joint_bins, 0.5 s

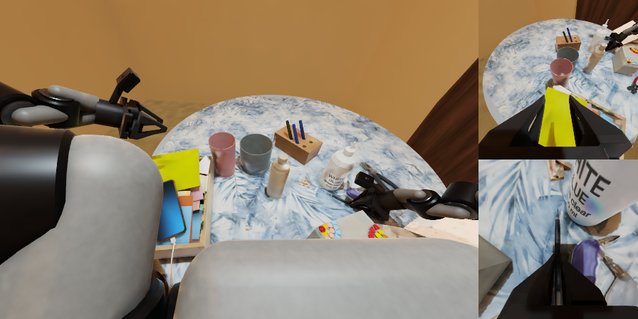R joints -69 77 -111 -90 49 -11 -22, 343 -336 13, 33 42 -85, 79 -62 0, 9. L joints -31 121 -34 -127 75 -7 -49, 445 282 291, 43 -69 -58, -85 -53 0, 41. Torso joints 562. Base. Camera 66 61 540, 69 1 -72, -1 -100 -2

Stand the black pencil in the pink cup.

95 148 123 103 128 150 110 6 122 124 135 111 146 148 132 117 128 128 128 128
